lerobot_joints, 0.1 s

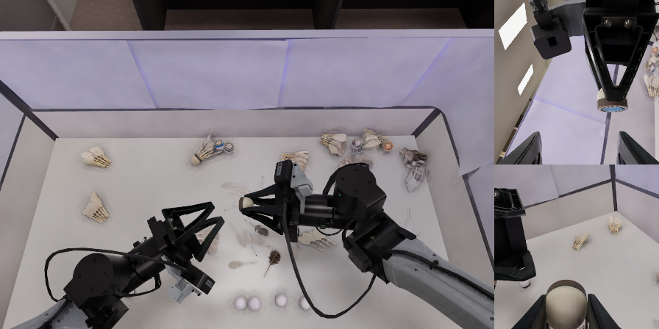R joints 32 98 55 28 -48 3, 320 -20 215, 15 97 -17, 95 -19 -24, 26. L joints -42 90 31 67 15 70, 292 47 235, 54 -83 13, -20 -27 -94, 49. Camera 142 -10 763, 43 -1 -90, -1 -100 0
{"right_j1.pos": 32.1, "right_j2.pos": 97.8, "right_j3.pos": 55.4, "right_j4.pos": 27.7, "right_j5.pos": -48.3, "right_j6.pos": 3.1, "right_grip.pos": 27, "left_j1.pos": -42.2, "left_j2.pos": 89.8, "left_j3.pos": 31.1, "left_j4.pos": 66.5, "left_j5.pos": 15.0, "left_j6.pos": 69.8, "left_grip.pos": 50}

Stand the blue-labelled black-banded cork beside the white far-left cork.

{"right_j1.pos": 31.8, "right_j2.pos": 97.3, "right_j3.pos": 55.2, "right_j4.pos": 27.4, "right_j5.pos": -48.5, "right_j6.pos": 3.0, "right_grip.pos": 21, "left_j1.pos": -38.5, "left_j2.pos": 87.0, "left_j3.pos": 28.8, "left_j4.pos": 62.9, "left_j5.pos": 13.5, "left_j6.pos": 61.3, "left_grip.pos": 57}
